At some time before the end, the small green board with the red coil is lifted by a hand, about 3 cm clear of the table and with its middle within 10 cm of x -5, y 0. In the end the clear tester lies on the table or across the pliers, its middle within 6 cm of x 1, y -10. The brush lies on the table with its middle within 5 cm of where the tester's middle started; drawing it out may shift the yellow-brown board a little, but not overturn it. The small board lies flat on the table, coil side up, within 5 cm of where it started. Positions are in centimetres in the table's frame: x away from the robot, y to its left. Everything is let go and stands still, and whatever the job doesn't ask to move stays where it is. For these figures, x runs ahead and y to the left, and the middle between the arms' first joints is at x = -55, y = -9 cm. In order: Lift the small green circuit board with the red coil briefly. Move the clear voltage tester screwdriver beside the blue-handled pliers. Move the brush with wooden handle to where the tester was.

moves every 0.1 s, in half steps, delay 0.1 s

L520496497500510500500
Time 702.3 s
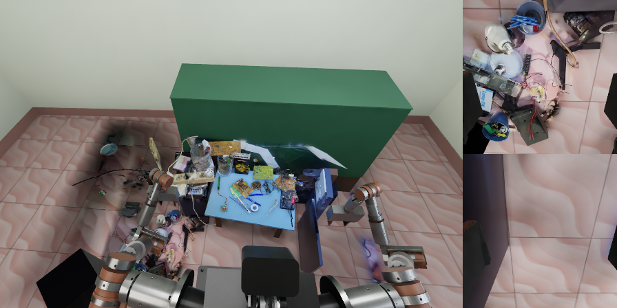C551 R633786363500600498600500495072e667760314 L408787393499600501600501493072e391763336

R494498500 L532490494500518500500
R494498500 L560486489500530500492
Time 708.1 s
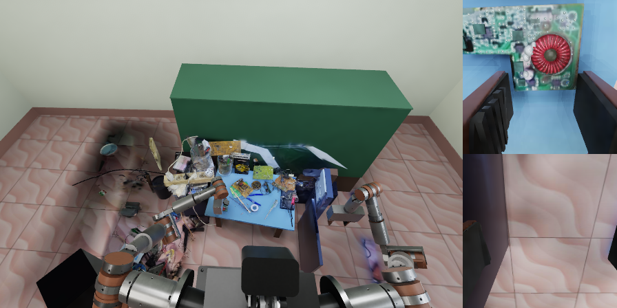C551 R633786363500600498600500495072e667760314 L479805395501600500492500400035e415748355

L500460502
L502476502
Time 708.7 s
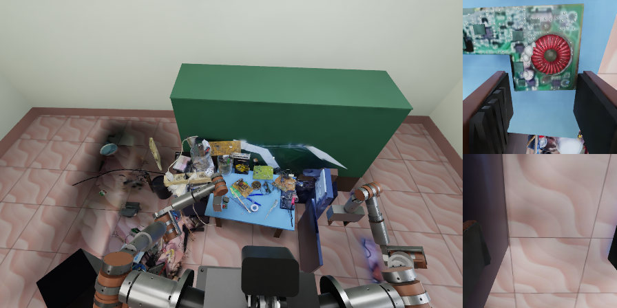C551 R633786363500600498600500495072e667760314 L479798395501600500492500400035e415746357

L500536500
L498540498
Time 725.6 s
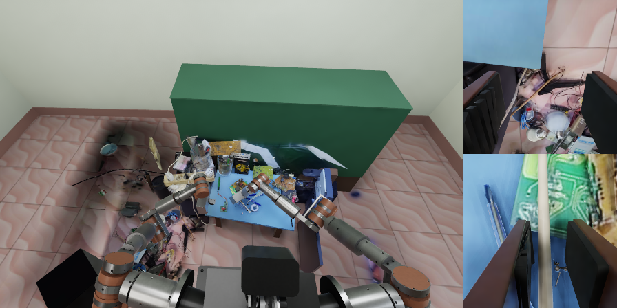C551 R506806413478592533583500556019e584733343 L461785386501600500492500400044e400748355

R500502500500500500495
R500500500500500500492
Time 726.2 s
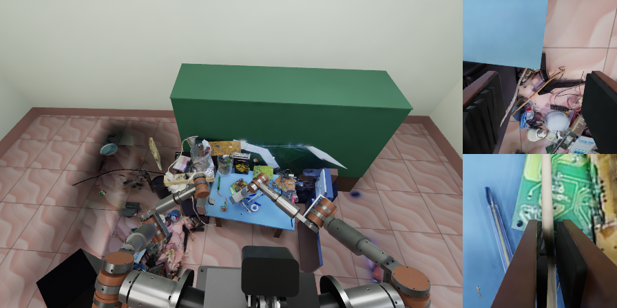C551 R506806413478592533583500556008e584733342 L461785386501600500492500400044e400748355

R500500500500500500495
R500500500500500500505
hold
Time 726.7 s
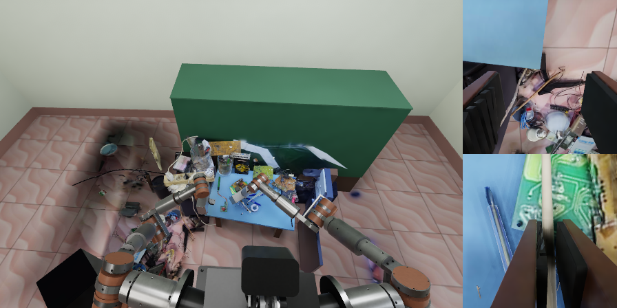C551 R506806413478592533583500556008e584733342 L461785386501600500492500400044e400748355

R504482496
R506462490
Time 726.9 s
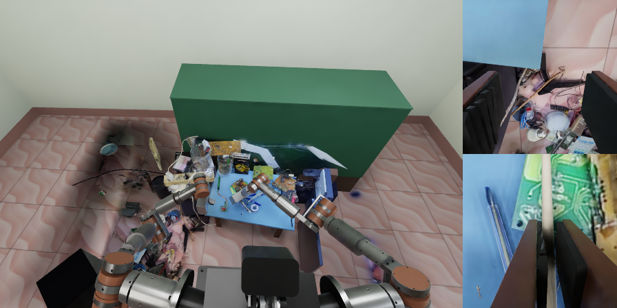C551 R505805412478592533583500556008e584733343 L461785386501600500492500400044e400748355

R508454490
R510452490
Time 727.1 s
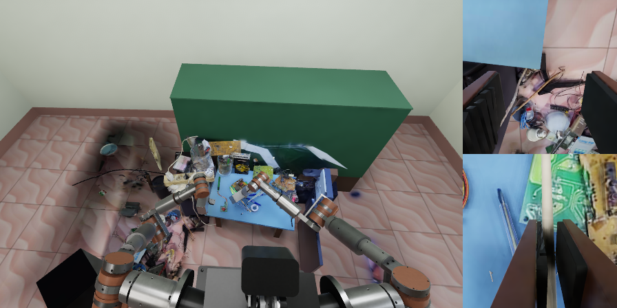C551 R506801411478592533583500556008e586734343 L461785386501600500492500400044e400748355

R506470496
R502492502
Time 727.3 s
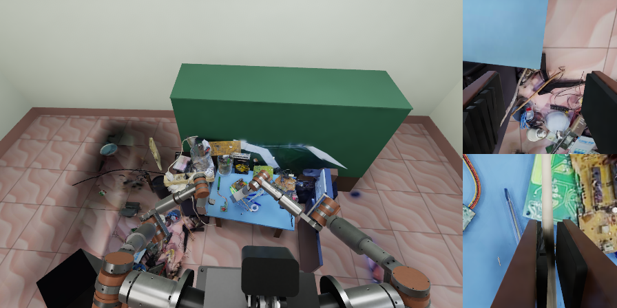C551 R507796410477592533583500556008e588734344 L461785386501600500492500400044e400748355

hold
hold
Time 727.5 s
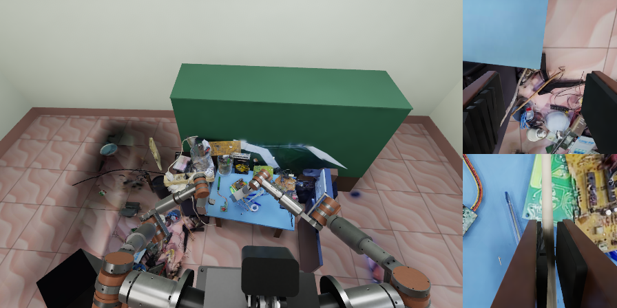C551 R507795411478592533583500556008e589734344 L461785386501600500492500400044e400748355

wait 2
R516496495500512500500
R532494492502522500500
R556492489502538500500
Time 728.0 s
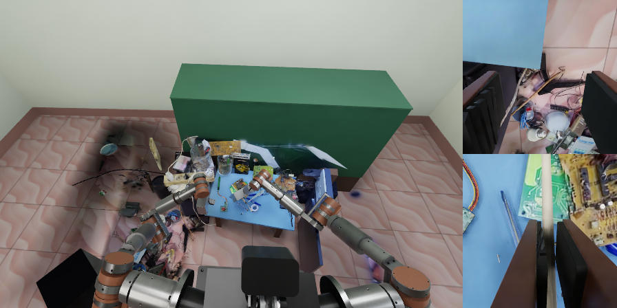C551 R509795410479591535586500551008e590735344 L461785386501600500492500400044e400748355

R575490484502552500500
R589490480504558500500
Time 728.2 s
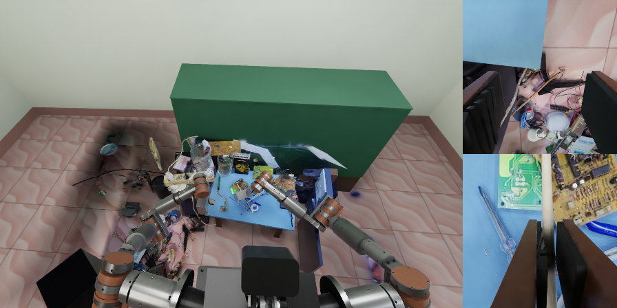C551 R516793409486591538594500535008e594738344 L461785386501600500492500400044e400748355

R597494477504564500500
R603502475504566500500
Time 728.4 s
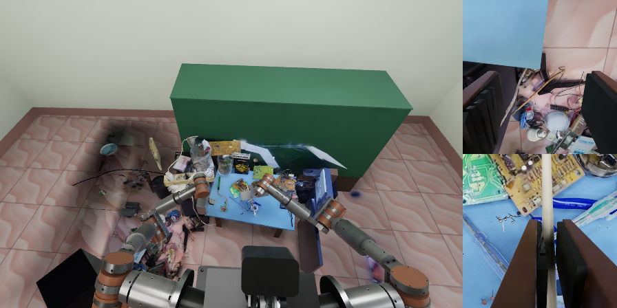C551 R526792406495591542599500512008e598741343 L461785386501600500492500400044e400748355

R605506473502566500500
R597514473502564500500
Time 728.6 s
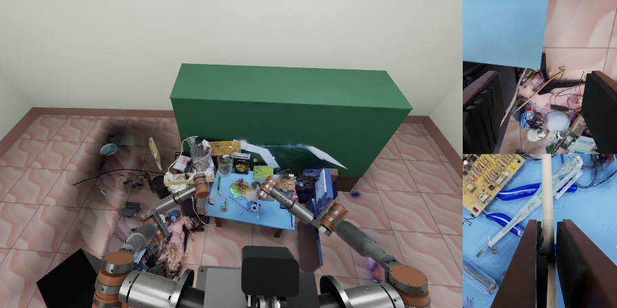C551 R537792403506590543599499487008e601745342 L461785386501600500492500400044e400748355

R587520476502560500500
R561534483502540500500
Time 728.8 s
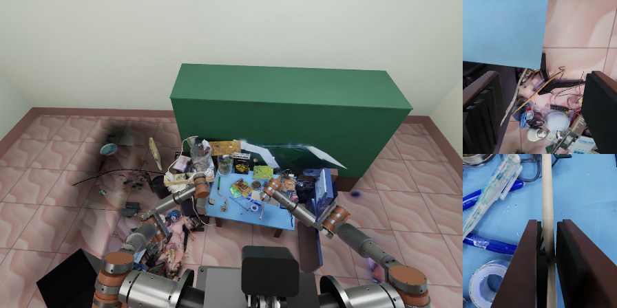C551 R547794401516590541593500463008e603748340 L461785386501600500492500400044e400748355

R540544492502520500500
R522550497500508500500
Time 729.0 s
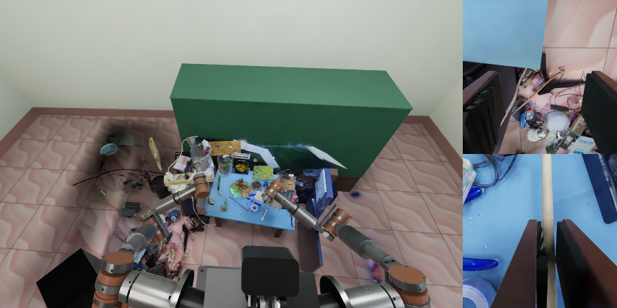C551 R553798399522589539588500452008e605750338 L461785386501600500492500400044e400748355

R508550502
R502536502
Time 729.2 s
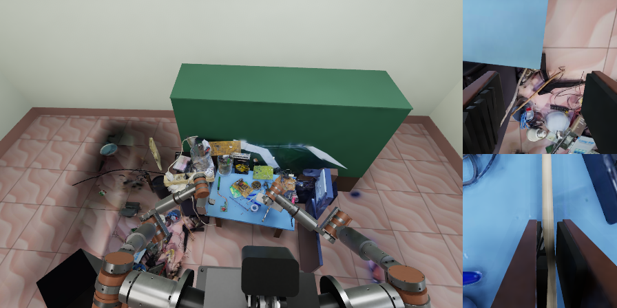C551 R555803399522589539587500450008e606752337 L461785386501600500492500400044e400748355

R502520500
R500508498500500500514
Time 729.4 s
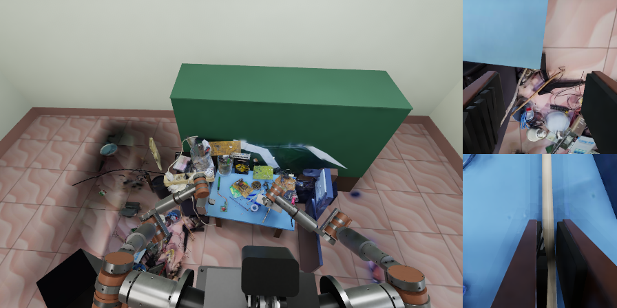C551 R555806400522589539587500450008e606753336 L461785386501600500492500400044e400748355

R500502500500500500514
R500500500500500500506
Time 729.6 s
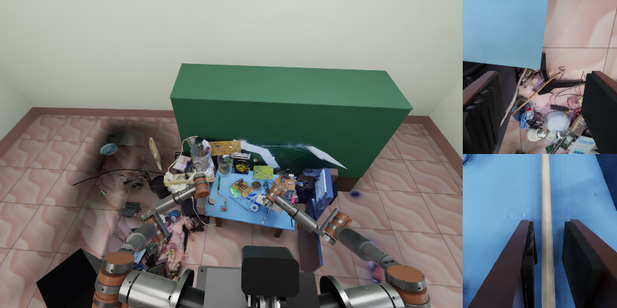C551 R555807400522589539587500450018e606753335 L461785386501600500492500400044e400748355

hold
hold
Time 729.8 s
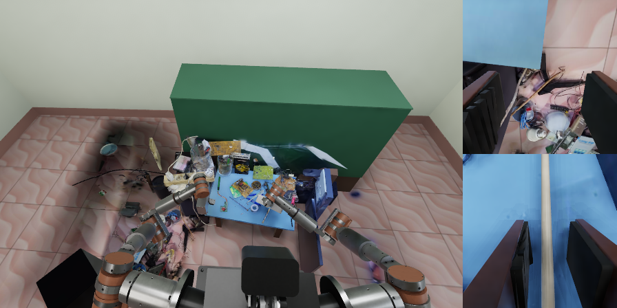C551 R555807400522589539587500450021e606753335 L461785386501600500492500400044e400748355

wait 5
R496480492
R491460482
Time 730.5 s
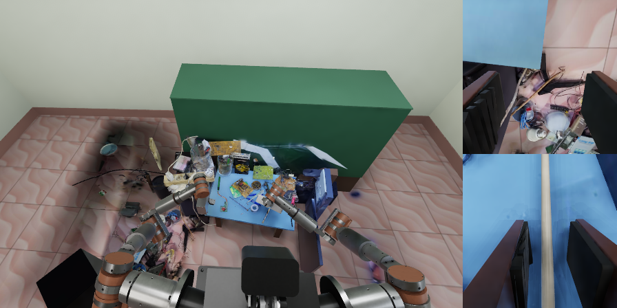C551 R555806399523589539587500450021e606753336 L461785386501600500492500400044e400748355

R485444477
R481434475
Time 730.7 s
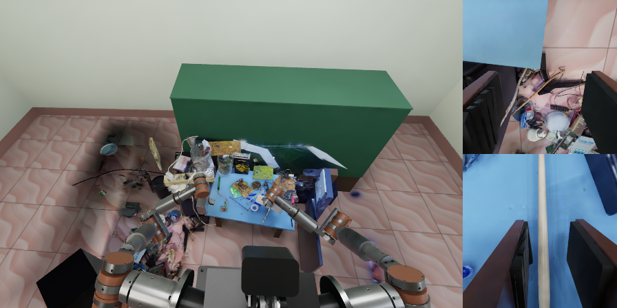C551 R554801397523589538587499450021e605753336 L461785386501600500492500400044e400748355

R477426475
R475420473
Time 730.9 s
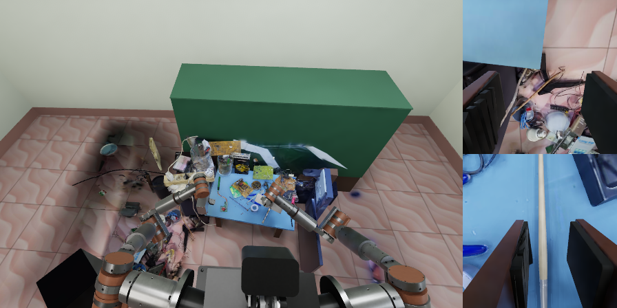C551 R552794394523589538587499450022e604751337 L461785386501600500492500400044e400748355

R479434481
R483454487
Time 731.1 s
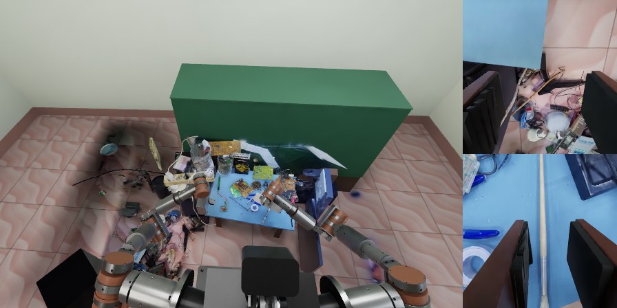C551 R550786391523589539587500450022e601749339 L461785386501600500492500400044e400748355

R492478494
R496494498
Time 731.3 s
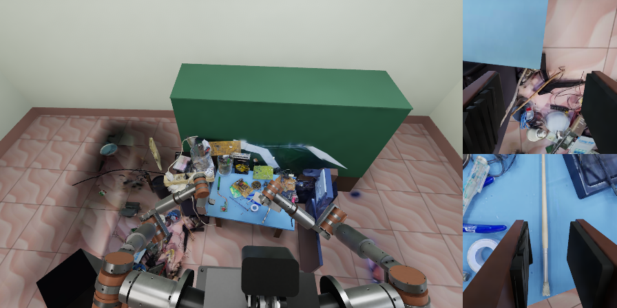C551 R548783390522589539587500450022e600747339 L461785386501600500492500400044e400748355

hold
hold
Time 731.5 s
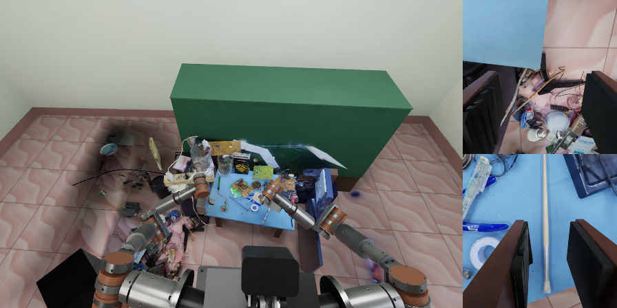C551 R548782390522589539587500450022e599747339 L461785386501600500492500400044e400748355

hold
hold
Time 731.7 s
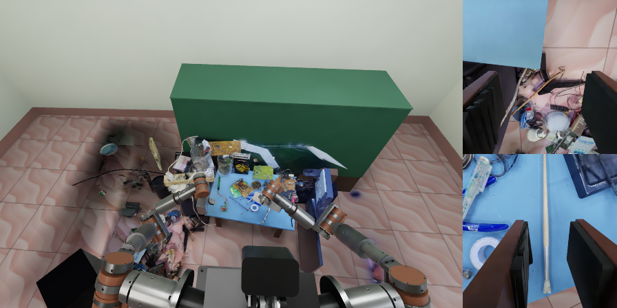C551 R548782390522589539587500450022e599747339 L461785386501600500492500400044e400748355

hold
hold
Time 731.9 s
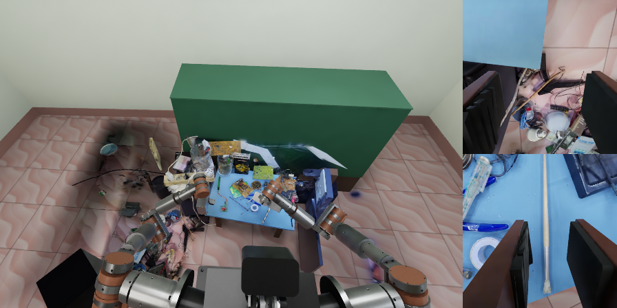C551 R548782390522589539587500450022e599747339 L461785386501600500492500400044e400748355

hold
hold
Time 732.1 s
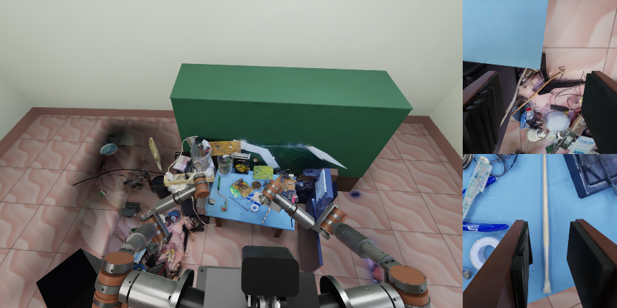C551 R548782390522589539587500450022e599747339 L461785386501600500492500400044e400748355

hold
hold
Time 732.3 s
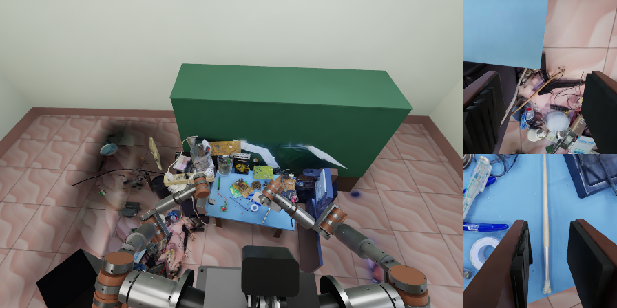C551 R548782390522589539587500450022e599747339 L461785386501600500492500400044e400748355

hold
hold
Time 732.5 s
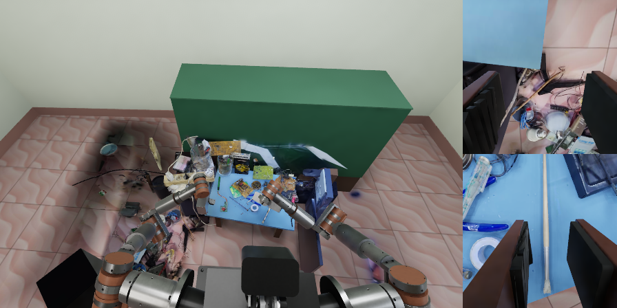C551 R548782390522589539587500450022e599747339 L461785386501600500492500400044e400748355

done
